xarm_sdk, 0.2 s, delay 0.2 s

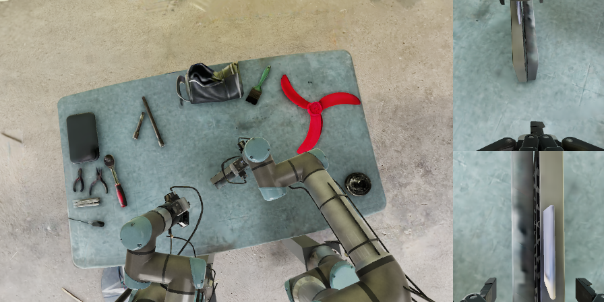R 484 -32 121, 0 0 -100, 90 43 0, 87. L 353 234 219, 13 -31 -94, -93 -37 0, 0. Camera 390 76 1233, 13 -2 -99, -17 -99 0
right.set_servo_cartesian([484.0, -31.7, 121.4, -179.9, -0.1, 115.2])
right.set_gripper_position(848)
left.set_servo_cartesian([352.8, 233.5, 219.0, -180.0, -19.7, -68.1])
left.set_gripper_position(0)

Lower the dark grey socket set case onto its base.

right.set_servo_cartesian([473.7, -11.1, 118.7, -180.0, -0.1, 115.3])
right.set_gripper_position(846)
left.set_servo_cartesian([344.8, 244.5, 234.4, -179.8, -20.7, -66.8])
